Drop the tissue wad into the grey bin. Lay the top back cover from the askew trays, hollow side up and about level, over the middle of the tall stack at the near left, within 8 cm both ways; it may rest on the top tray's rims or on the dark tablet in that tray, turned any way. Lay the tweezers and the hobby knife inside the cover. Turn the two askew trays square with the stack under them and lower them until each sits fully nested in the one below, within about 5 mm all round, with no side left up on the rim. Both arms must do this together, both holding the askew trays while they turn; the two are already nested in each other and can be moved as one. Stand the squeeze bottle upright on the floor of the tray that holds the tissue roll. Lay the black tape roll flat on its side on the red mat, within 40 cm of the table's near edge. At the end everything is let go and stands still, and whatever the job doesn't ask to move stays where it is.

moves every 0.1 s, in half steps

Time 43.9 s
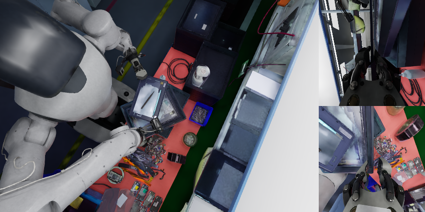C576 R480717258528595516544502410025e418606210 L476716337546508412499600509007e385662405

L501480506495500498494
L499474507492500497494
L499470507494500496494
L499470507494500496494
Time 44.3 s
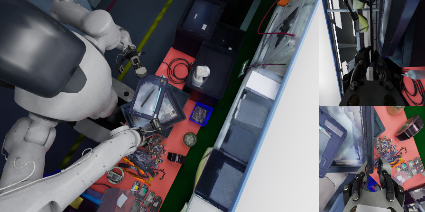C576 R480717258528595516544502410025e418606210 L476711338547503412500600504007e384661404

L500480504e488504483
L499494503e490508482
L503496501
hold
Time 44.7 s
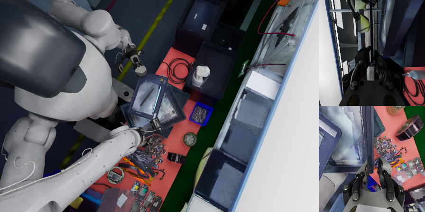C576 R480717258528595516544502410025e418606210 L476709338546502411501600503007e383661402

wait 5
L511504521500496500494e501502502
L537512578502482499494e504504505
L566516650506466498494e505504507
L579502705508454494494e508504509
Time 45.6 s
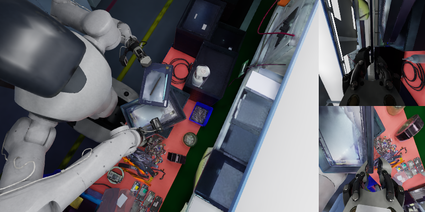C576 R480717258528595516544502410025e418606210 L485710359561502421502600504007e383662403

L577478726508450488494e508504509
L558462703506456484494e508504509
L535468637506472489494e507504506
L512486558505488496494e503502503
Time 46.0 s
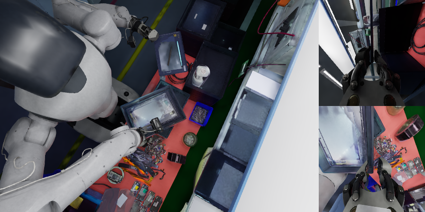C576 R480717258528595516544502410025e418606210 L496704393579498439509599509007e384662404

L501498513
hold
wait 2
L510504513498496501494e505502507
L537506547496486502494e518504521
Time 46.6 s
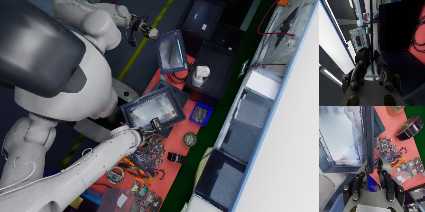C576 R480717258528595516544502410025e418606210 L498704396581498442509599509007e386662406

L570510592493472505494e536508539
L595514631492460506494e550510551
L609516660493450505494e564510558
L614514671494448507494e573508558
